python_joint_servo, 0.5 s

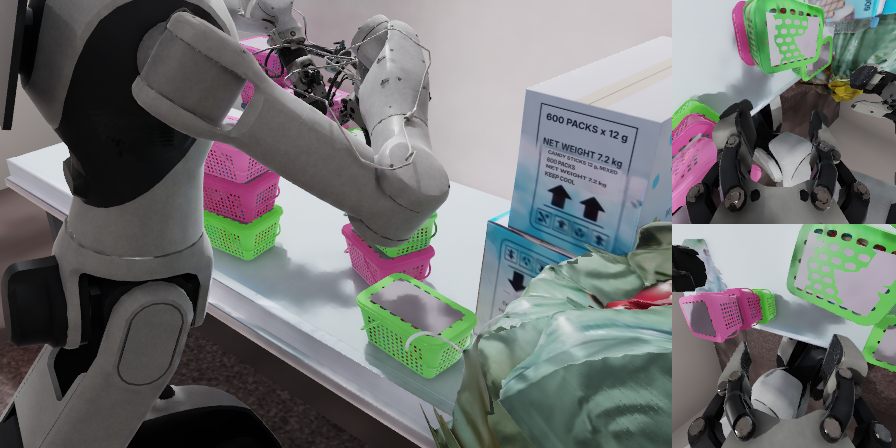R joints -29 -57 33 -110 -4 47 70, 377 11 344, 12 56 -82, 31 -80 -51, 85. L joints 23 -19 -21 -108 -36 21 -53, 393 192 344, 15 -62 -77, -1 -78 63, 60. Camera -234 -1027 833, 42 77 -49, 88 -48 -1
right.servo_j([-0.499, -0.987, 0.575, -1.925, -0.066, 0.821, 1.228])
right.gripper.move(0.085)
left.servo_j([0.393, -0.323, -0.374, -1.891, -0.628, 0.364, -0.931])
left.gripper.move(0.060)

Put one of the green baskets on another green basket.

right.servo_j([-0.491, -0.870, 0.551, -1.908, -0.045, 0.766, 1.179])
right.gripper.move(0.102)
left.servo_j([0.414, -0.620, -0.410, -1.610, -0.521, 0.248, -0.996])
left.gripper.move(0.053)
